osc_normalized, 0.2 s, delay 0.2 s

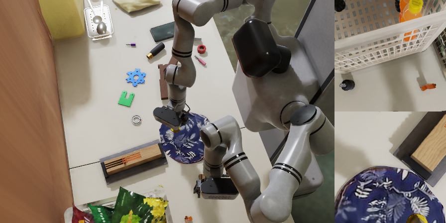R 276 -49 94, 0 1 -100, 75 -66 -1, 20. L 243 271 231, 1 20 -98, 97 -25 -5, 64. Camera 436 542 1385, -9 -44 -89, -98 21 0

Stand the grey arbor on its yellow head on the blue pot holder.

[-0.052, 0.107, 0.004, 0.000, -0.010, 0.189, 1.00, -0.001, 0.002, -0.001, 0.000, 0.000, 0.000, -1.00]
